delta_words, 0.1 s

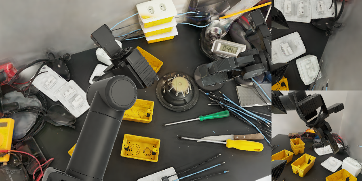R 162 649 317, -94 31 -16, 28 94 21, 97. L -91 768 404, -39 83 41, 72 -1 69, 77. Camera 865, 0 92 40, 100 0 0

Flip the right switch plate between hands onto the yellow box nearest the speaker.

R right 5 up 2 away 4 tipnear 2 cw 1 open 1 L right 3 down 2 away 4 tipaway 0 close 1
